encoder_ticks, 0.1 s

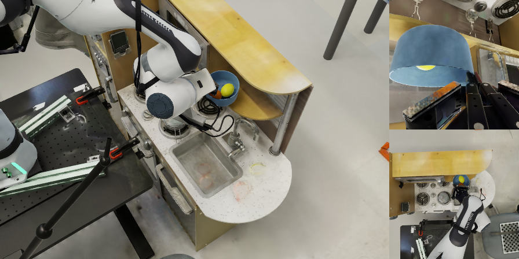R joints 6 22 -28 -124 99 130 -133, 633 -120 405, 67 46 -58, -56 83 1, 4. Camera 191 -794 1363, 28 46 -84, 86 -51 0
2111,2297,1724,632,3169,3529,536,4

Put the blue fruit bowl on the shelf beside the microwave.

2115,2395,1744,747,3203,3551,576,0
